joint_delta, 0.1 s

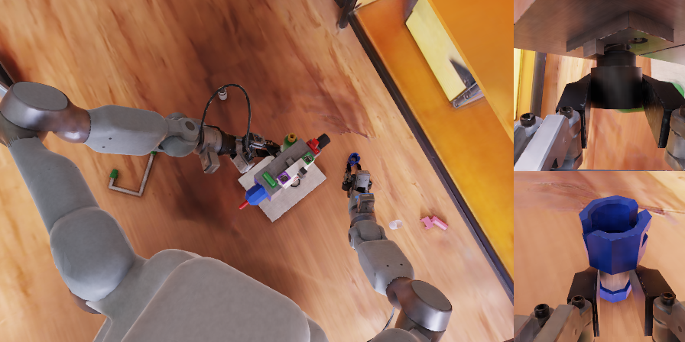R joints -27 65 -69 44 71 27 6, 565 -121 24, 77 39 -50, 46 -89 1, 21. L joints 0 -29 86 -96 12 -9 -9, 431 109 221, 42 -71 -57, -58 26 -77, 32. Camera 122 3 1427, 19 10 -98, 46 -89 0

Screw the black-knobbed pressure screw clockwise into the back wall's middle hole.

R500500500500500500500479 L554490500530572518367468
